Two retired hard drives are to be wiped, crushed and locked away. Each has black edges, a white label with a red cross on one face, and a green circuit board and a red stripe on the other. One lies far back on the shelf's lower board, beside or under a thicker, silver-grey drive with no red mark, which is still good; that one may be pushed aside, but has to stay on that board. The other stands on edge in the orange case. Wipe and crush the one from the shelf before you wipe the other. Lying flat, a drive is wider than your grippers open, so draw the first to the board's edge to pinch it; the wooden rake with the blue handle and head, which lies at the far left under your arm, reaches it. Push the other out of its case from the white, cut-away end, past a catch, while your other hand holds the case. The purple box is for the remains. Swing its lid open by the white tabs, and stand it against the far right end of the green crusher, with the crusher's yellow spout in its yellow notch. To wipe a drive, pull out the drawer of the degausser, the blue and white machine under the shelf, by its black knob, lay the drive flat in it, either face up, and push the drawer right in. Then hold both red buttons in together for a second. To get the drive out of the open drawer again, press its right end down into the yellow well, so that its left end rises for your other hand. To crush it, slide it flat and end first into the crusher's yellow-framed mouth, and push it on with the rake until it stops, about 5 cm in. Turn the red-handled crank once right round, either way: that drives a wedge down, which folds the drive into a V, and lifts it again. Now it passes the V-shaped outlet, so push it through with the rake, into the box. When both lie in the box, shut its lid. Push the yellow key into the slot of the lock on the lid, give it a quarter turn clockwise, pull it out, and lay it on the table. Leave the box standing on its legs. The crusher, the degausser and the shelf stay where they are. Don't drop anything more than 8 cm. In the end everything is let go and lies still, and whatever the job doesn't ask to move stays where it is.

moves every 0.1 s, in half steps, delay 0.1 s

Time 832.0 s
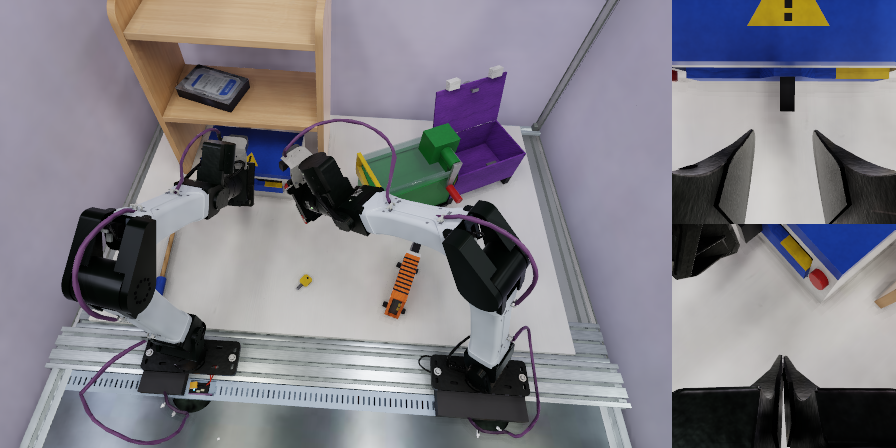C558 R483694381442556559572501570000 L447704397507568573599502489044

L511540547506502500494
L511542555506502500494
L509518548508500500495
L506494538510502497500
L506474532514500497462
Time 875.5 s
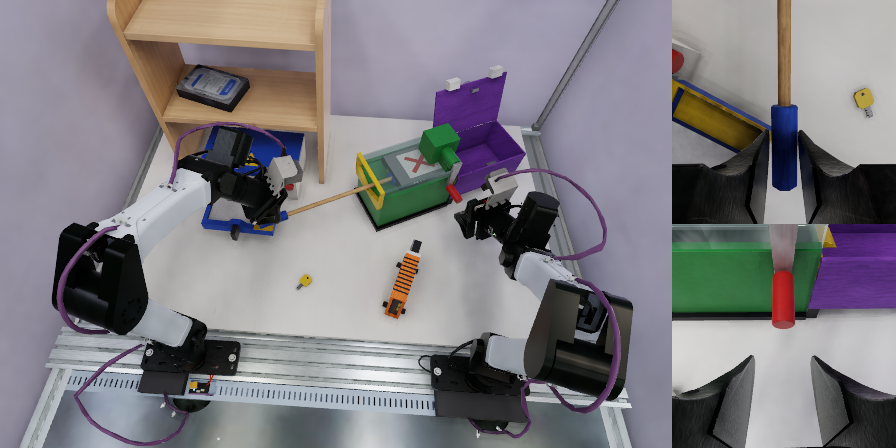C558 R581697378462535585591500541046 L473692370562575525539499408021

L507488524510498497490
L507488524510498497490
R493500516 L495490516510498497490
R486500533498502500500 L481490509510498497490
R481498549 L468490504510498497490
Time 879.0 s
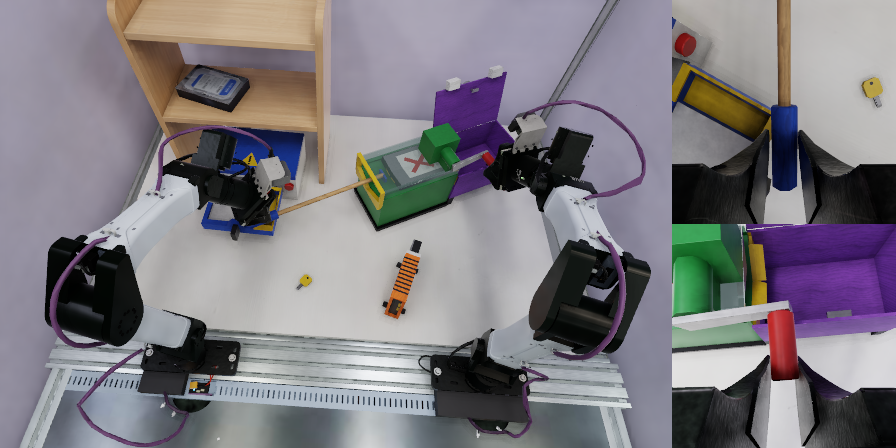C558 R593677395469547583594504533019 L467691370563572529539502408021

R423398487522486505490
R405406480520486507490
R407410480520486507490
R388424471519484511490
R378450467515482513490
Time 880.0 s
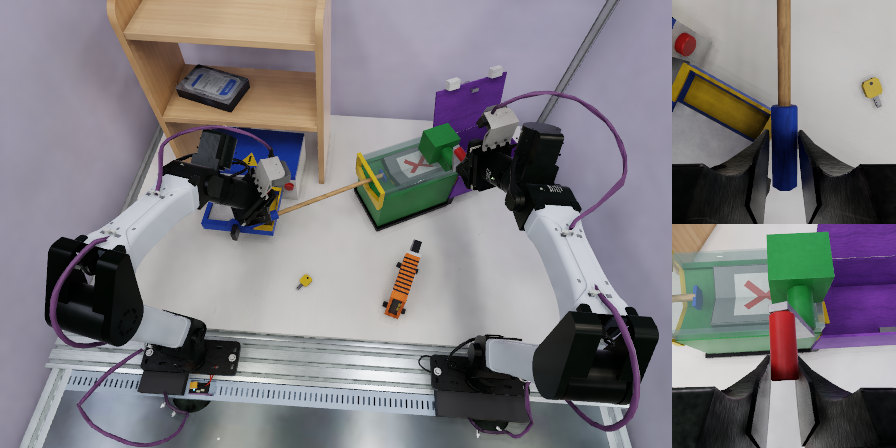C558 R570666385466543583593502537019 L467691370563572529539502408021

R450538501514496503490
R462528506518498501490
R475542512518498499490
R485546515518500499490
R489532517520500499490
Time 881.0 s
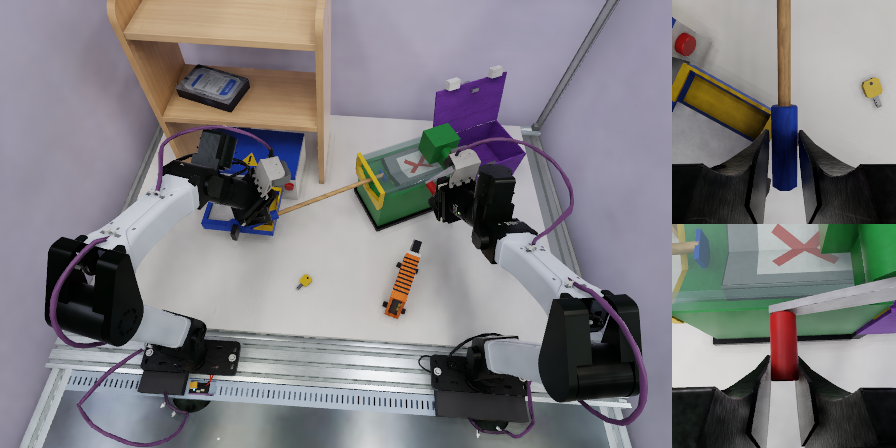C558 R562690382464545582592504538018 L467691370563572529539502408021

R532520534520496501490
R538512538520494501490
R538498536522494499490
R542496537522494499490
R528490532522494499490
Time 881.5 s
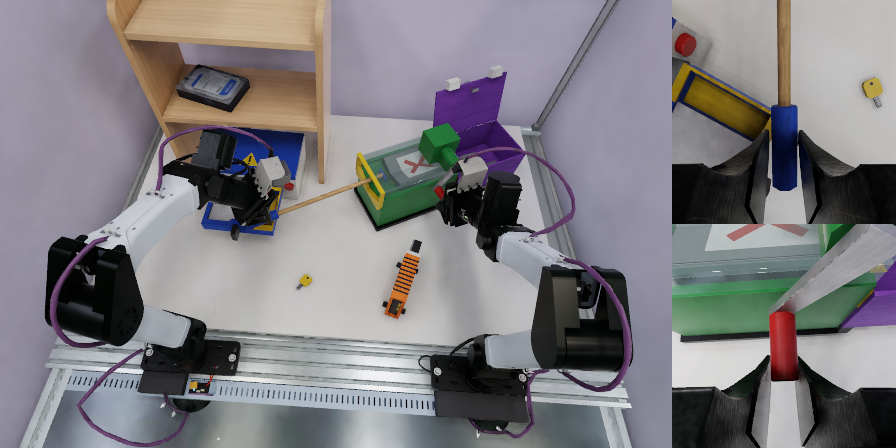C558 R570698385465545582593504537018 L467691370563572529539502408021

R524480529520492499490
R522476527518492499490
R524474527518494499490
R522474529518492499490
R518472527516492497490
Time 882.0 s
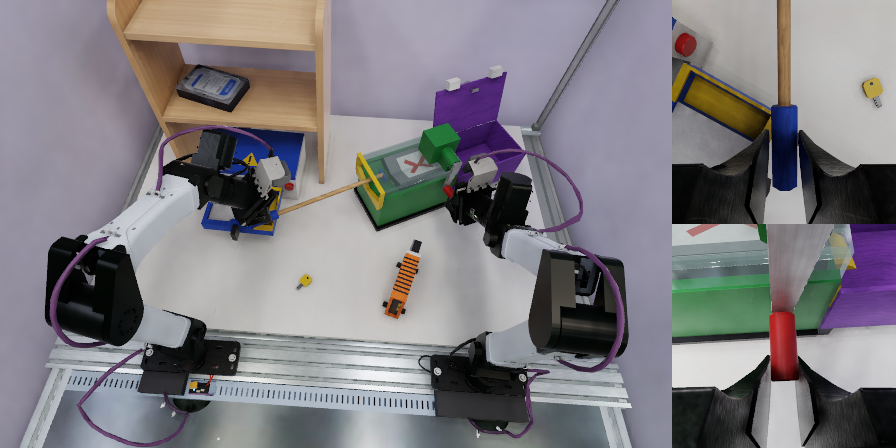C558 R575700388465543583593504537018 L467691370563572529539502408021

R518472525516492497490
R518472525516492497490
R516472525516492497490
R513472523514492497490
R507472522514492497490
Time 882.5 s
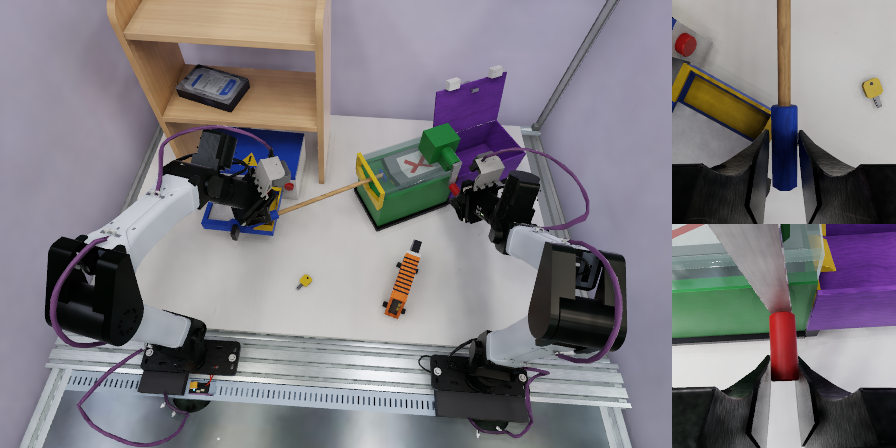C558 R579700389465543583593504537018 L467691370563572529539502408021

R503472520514494497490
R499474518514494497490
R501474516514494497490
R501474516514494497490
R501474516514494497490
R501474516514494497490
R501474516514494497490
R499476516512494497490
R497476514512494497490
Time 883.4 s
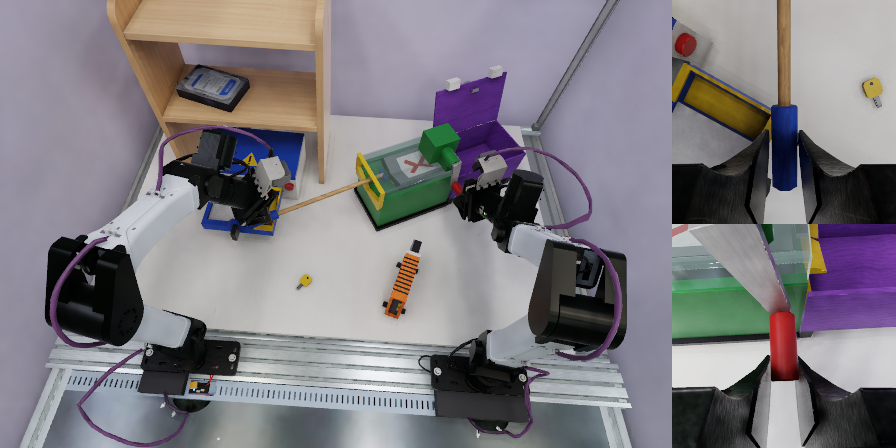C558 R580700390465542584593504537018 L467691370563572529539502408021

R497476512512496497490
R495476512512496497490
R495478512510496499490
R495478512512496499533 L512498505498502506490
R495478512512496499533 L525498513497502510490
R495478512510496497530 L543496521495502512490
R496504496 L562482528499502510490
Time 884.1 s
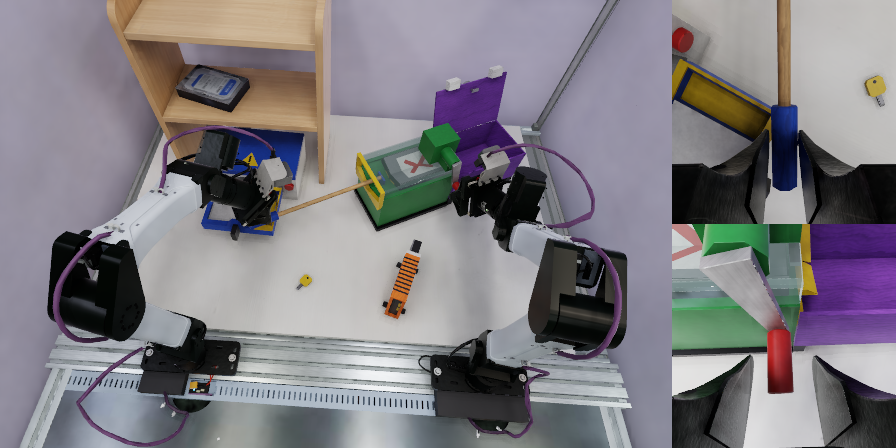C558 R581695394464535587592499539049 L468693371561575527540501408021

R503528454488500501500 L572480534500500508490
R511534423484500501500 L580484533500498506490
R520534397484500503500 L588484537
R525534384484500503500 L593484540502500502490
R521536411484502503500 L595480542
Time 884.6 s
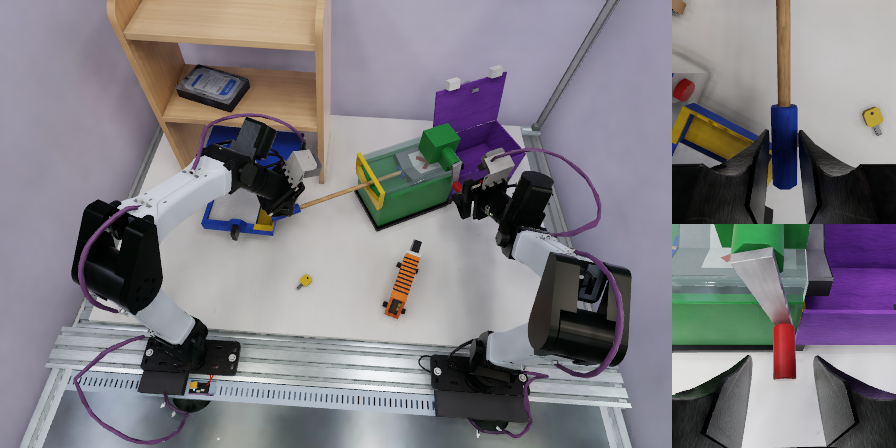C558 R582692388463532587592497540050 L481693377557578525539501408021

R504544436482500503500 L595480542504500500490
R493550458480498505500 L593478538
R494552464478500505500 L588476537506500500490
R496550466480502505500 L576476531
R496550466480502505500 L564476526504500500490
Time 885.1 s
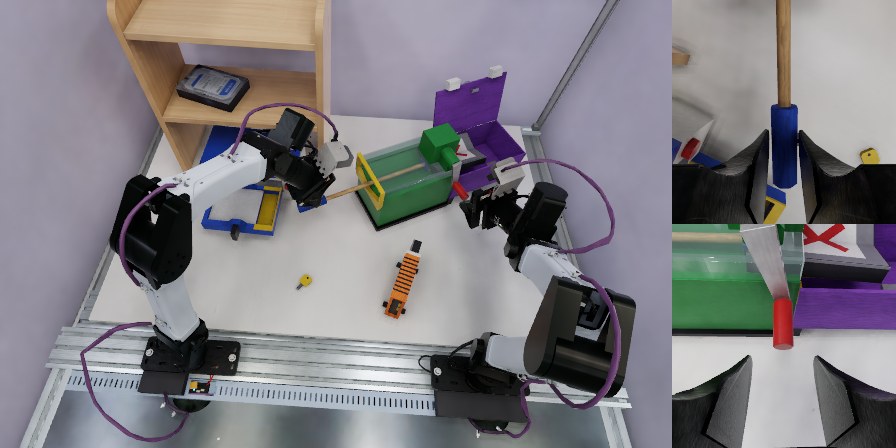C558 R584691383463531587591495541050 L496694384556580524538501408021

R498544470482502505500 L555476521
R501528480488502503500 L551476519504500502490
R504510492494502500500 L549478515
R504500498 L547478511
R502496500 L549480513502500500490
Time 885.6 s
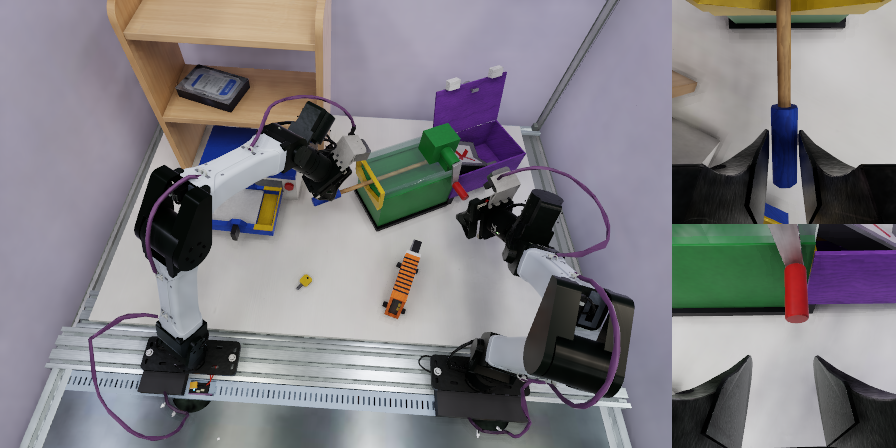C558 R583697378462538584591501541050 L504694388554580524539501408021

R504494502 L549480511
R504494504 L549478513
R504496504 L549478511
R502498504 L549478511
R500498504 L549480509
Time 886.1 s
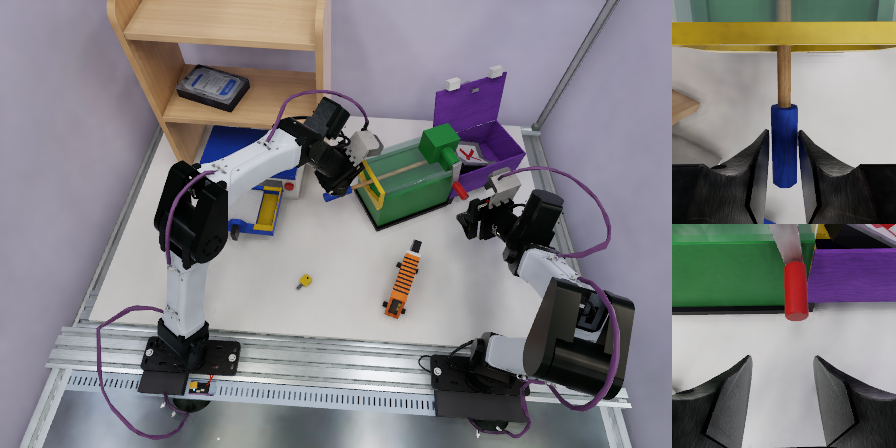C558 R583697378462538584592501540050 L510694391554581524539501408021

R500498504 L549480509
R500498504 L549478509
R500498504 L536478504
R500498504 L526478498
R500498504 L516480493
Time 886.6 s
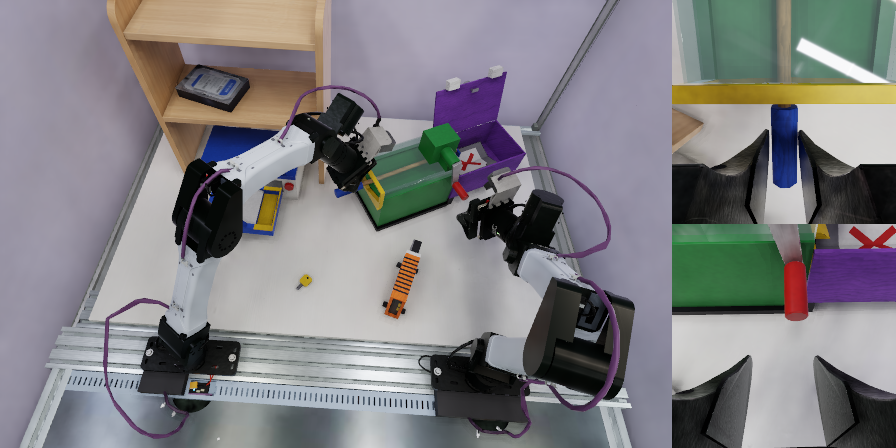C558 R583697378463538584592501540050 L517694394554581524539501408021

R500496504 L514480493
R500498502 L501478488506502496490
L491478485507502492490
R500496502 L487480483507502492490
L483470483507502492490
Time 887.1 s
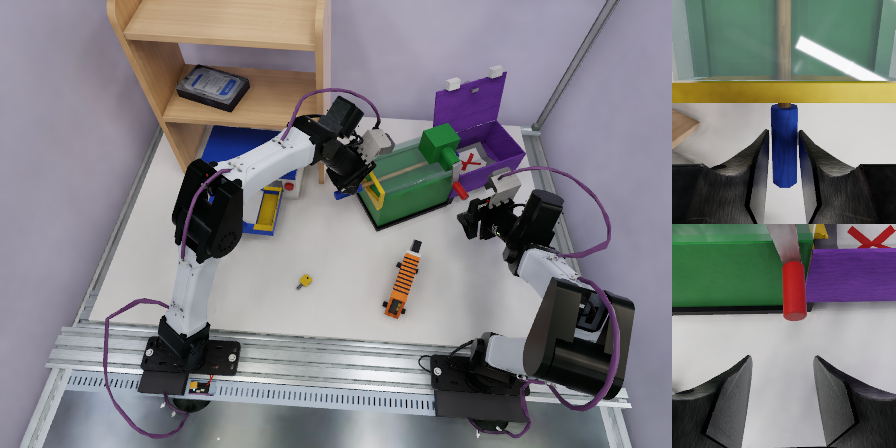C558 R583697378463538585592501540050 L516695393554581524539501408021

L483466487507504492490
L485466491507504492490
L483466491507504492490
L484466493507504492490
L484466493502504502490
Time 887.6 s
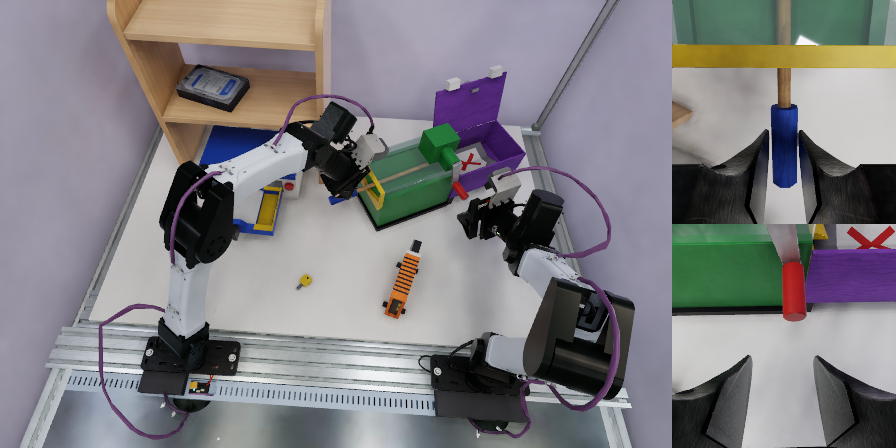C558 R583697378463538585592501540050 L513696390554581524540501408021

L484466493499504514490
L488466495499504512490
L490474497501504510490
L490496493498504508490
L492502494498504508490
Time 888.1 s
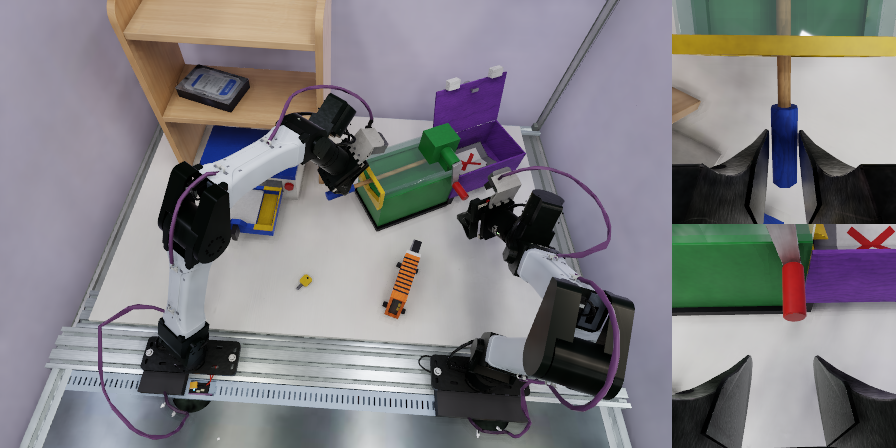C558 R583697378463538585592501540050 L511691390551582524540501408021

L496498498500504506490
L496496500
L496498498
L498498498
hold
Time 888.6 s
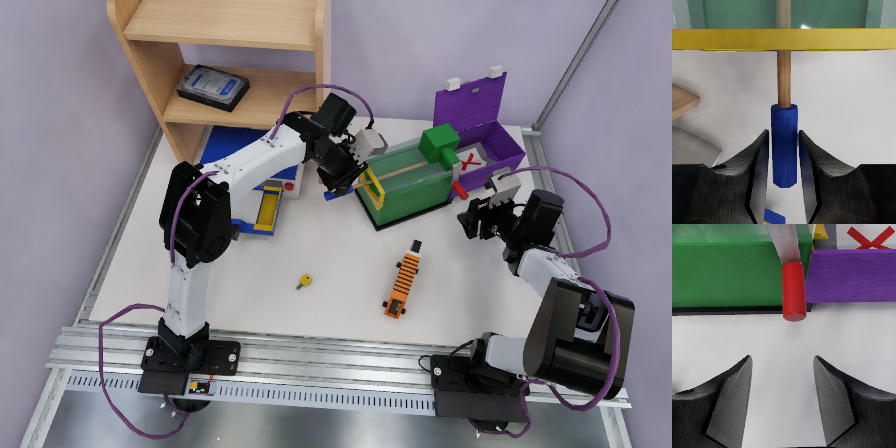C558 R583697378463538585592501540050 L510691390550583523539502408021

hold
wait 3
L494502494
L486504493498500504490
L479504489496500506490
L473504486496500506490
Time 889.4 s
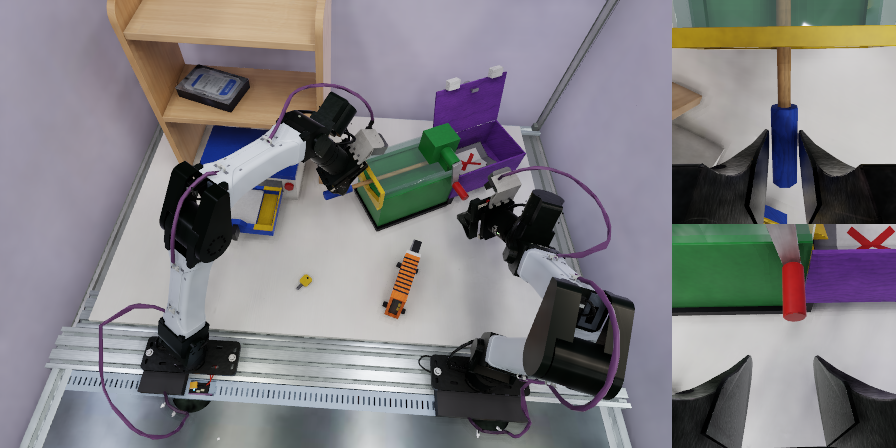C558 R583697378463538585592501540050 L510691390549584523538503408021

L469504484496500506490
L465504482496498506490
L460504476496500506490
L458500474496500504490
L463492478
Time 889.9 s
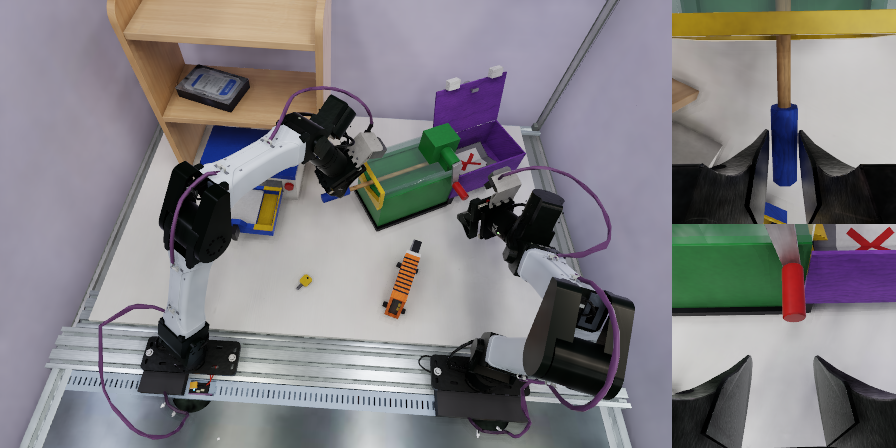C558 R584697378463538585592500540050 L509693389548585522538503408021

L463490478
L463488478
L463486478496500504490
L463486478494500504490
L463486480494500504490
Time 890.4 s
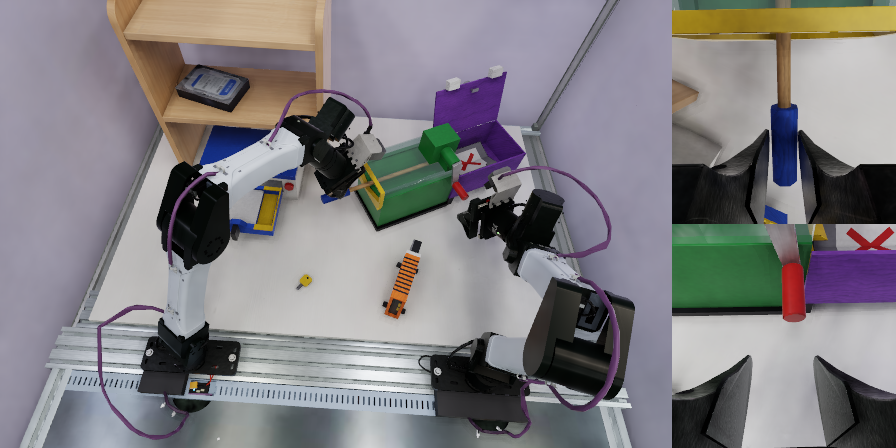C558 R584697378463538585592500540050 L508693389548585523538504408021

L469486482
L490492493
L510500499
L514504505
L514504505
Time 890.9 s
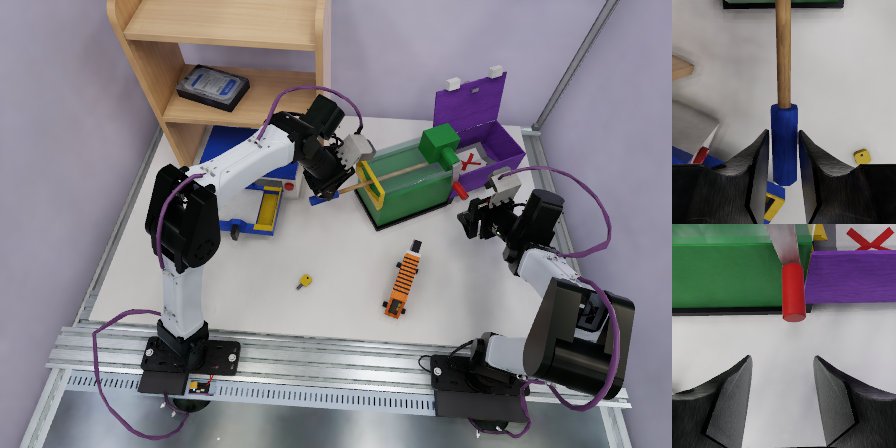C558 R584697378463538585592500540050 L502691385545587520538502408021

L514502507
L512502505
L512500507
L510502507
L510502507
L508502506
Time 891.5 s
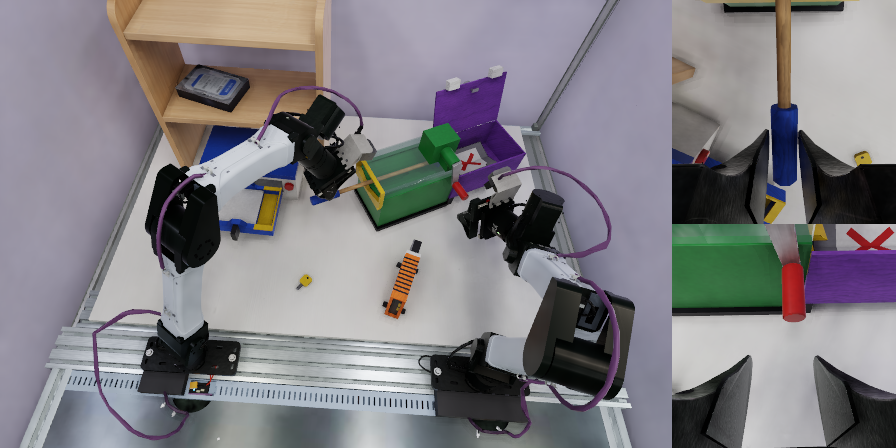C558 R584697378463538585592500540050 L502691386546586521538502408021

L504504504
L502504502
L502504500
hold
hold
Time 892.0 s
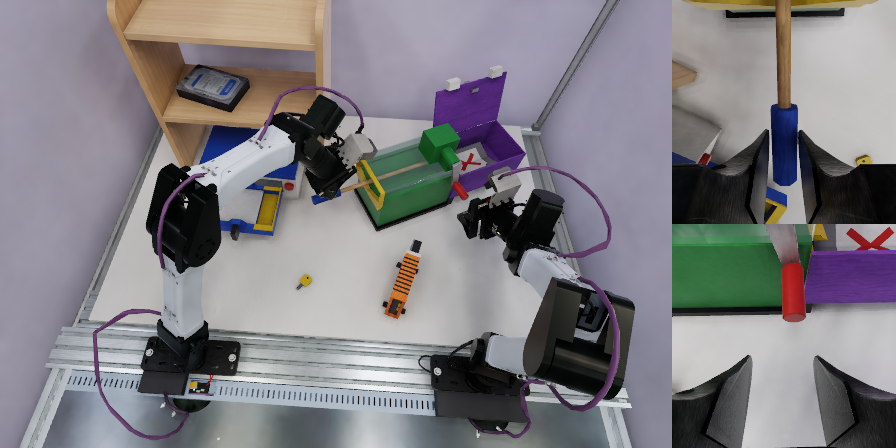C558 R584697378463538585592500540050 L503692386547586521538502408021

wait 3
L473496488
L446494475502500498490
L432492468
L413478461
L408472464
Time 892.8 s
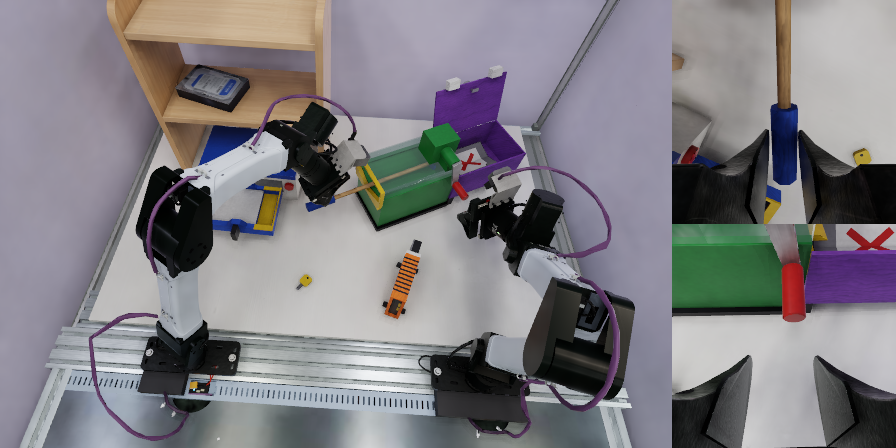C558 R584697378463538585592500540050 L498694383547586520539500408021

L403476462506502498490
L428480472506504500490
L430482472506504500490
L428484470504506500490
L409494459
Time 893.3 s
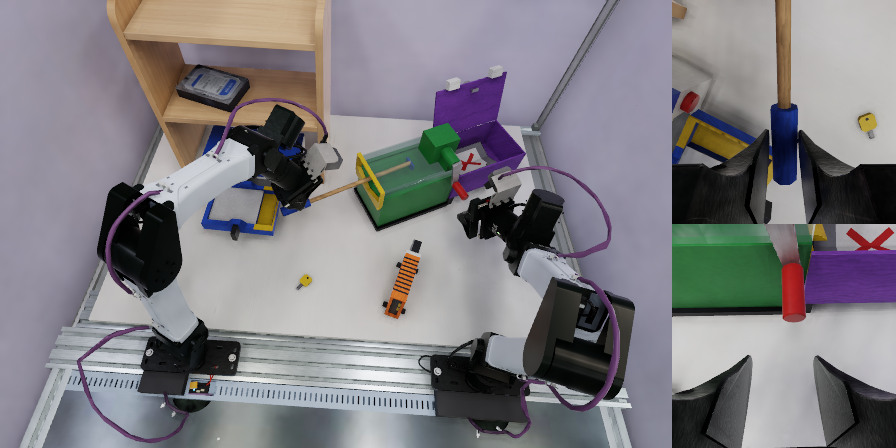C558 R584697378463538585592500540050 L484691378547586522540501409021

L422490467
L422488463504506500490
L423490457502508500490
L411496449500508500490
L423494459500506502490
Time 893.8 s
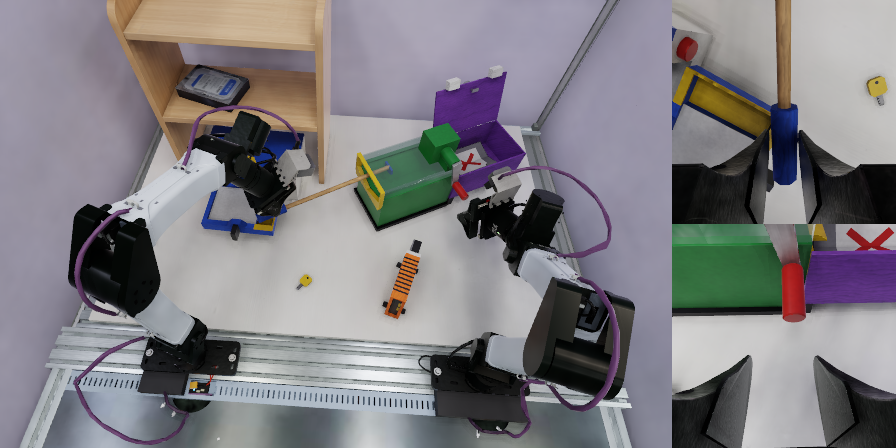C558 R584697378463538585592500540050 L470690373547585523541502409021

L427496454498508500490
L427498450498510500490
L415500445496508500490
L429498450498508500490
L450500431498508500490
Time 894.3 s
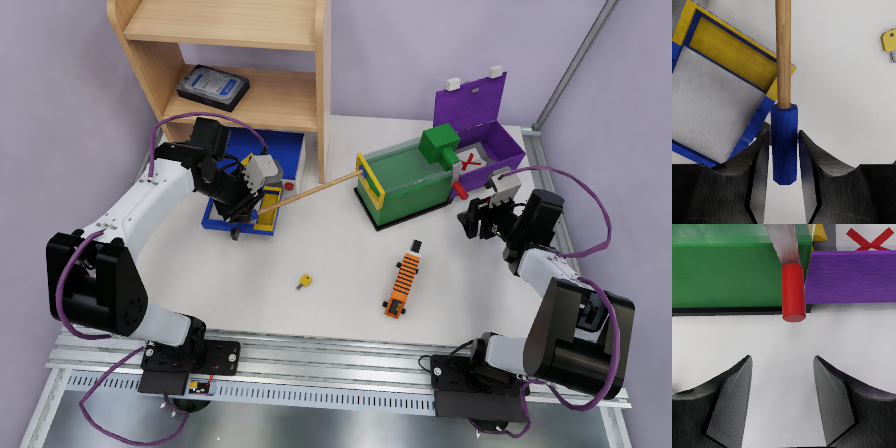C558 R584697378463538585592500540050 L455689369546585525543503410021

L466504410496506500490
L465508392494502498490
L471502414
L477510413494498498490
L482520409492498498490
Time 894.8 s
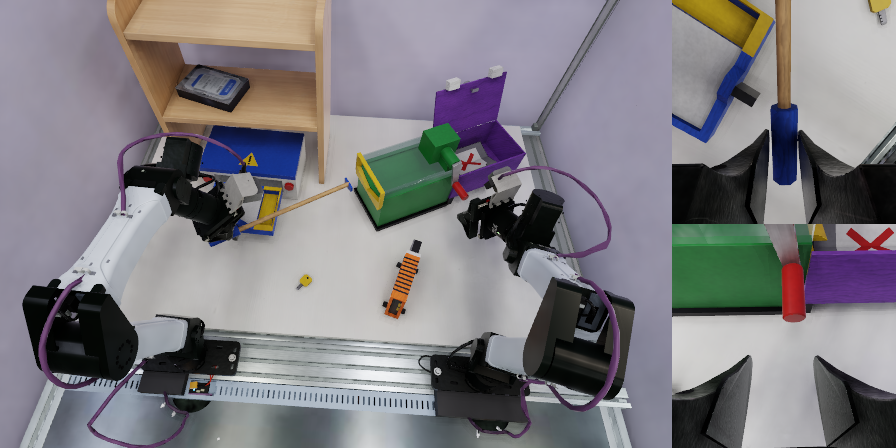C558 R584697378463538585592500540050 L448689357546584527543505410021

L481532391490496499490
L482522409490496499490
L477522413492492498490
L471528414490488499490
L468534410488486499490
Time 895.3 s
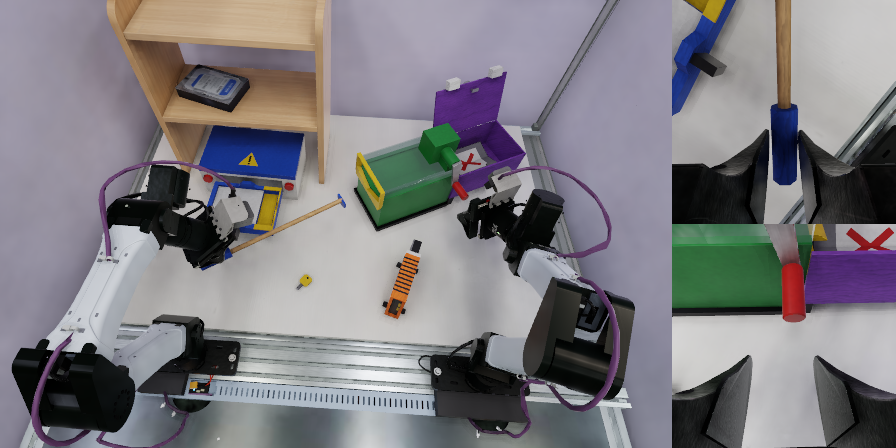C558 R584697378463538585592500540050 L444691343545584530547506412021

L454508429490480499490
L441484455490476499490
L436474474490474499490
L435458484492474498490
L437450488496478496490
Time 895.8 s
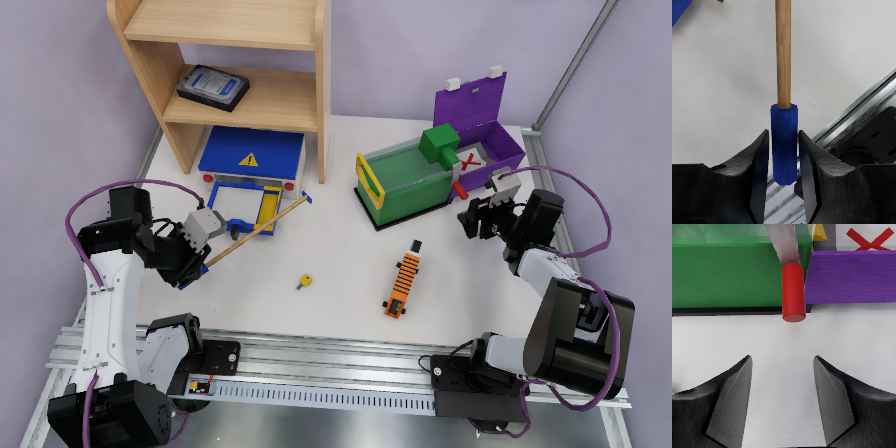C558 R584697378463538585592500540050 L432691336537585538565505424021

L441452488496478496490
L441452488498478494490
L443452485498478494490
L447452487498478494490
L445452489498476494490
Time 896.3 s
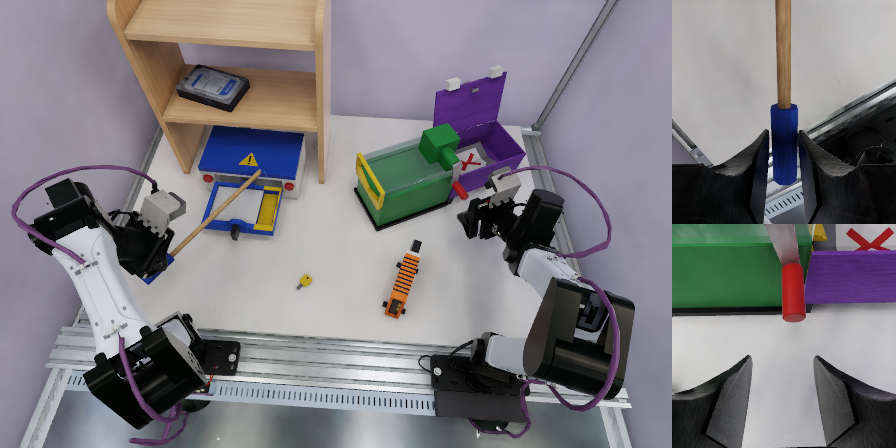C558 R584697378463538585592500540050 L417682337527585545581505441021

L447452491500474494490
L449454491500474494490
L441458494500468494490
L438466496500462492490
L460476494500470492490
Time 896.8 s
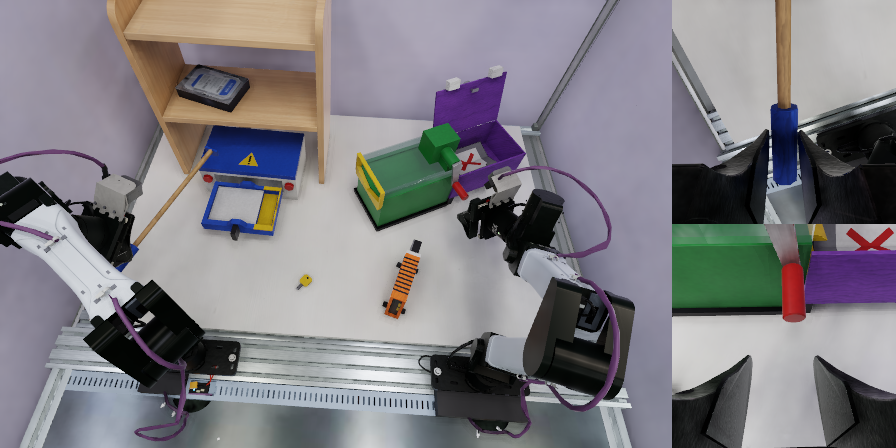C558 R584697378463538585592500540050 L402674338517586549591505459021

L470510500500466492490
L476542505502462494490
L489572509502462496490
L500590506500464496490
L504590506500470500490
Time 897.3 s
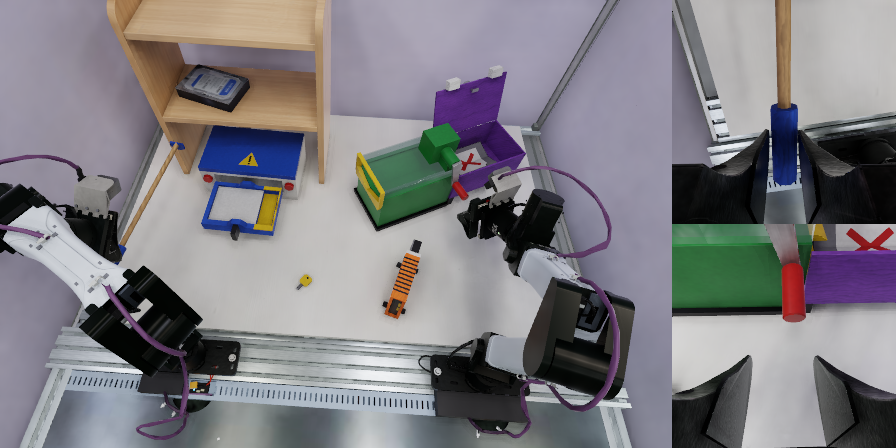C558 R584697378463538585592500540050 L397680339511585552598501479021

L500564508500478504490
L501564510500480506490
L503570510500482506490
L508586507500480504490
L506568504500484504490
